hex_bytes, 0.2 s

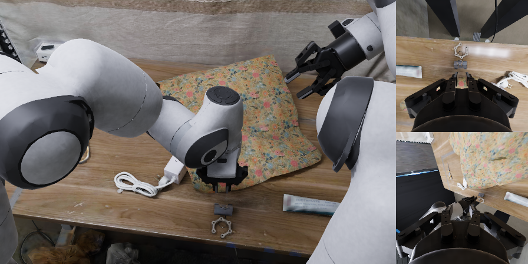R 237 600 678, -77 62 -18, 64 73 -23, 45. L 63 851 557, 4 100 -2, -100 4 7, 21. Camera 953, 0 75 66, 100 0 0

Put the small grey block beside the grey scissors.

8048038018008008007828047C08098097F0813BFA
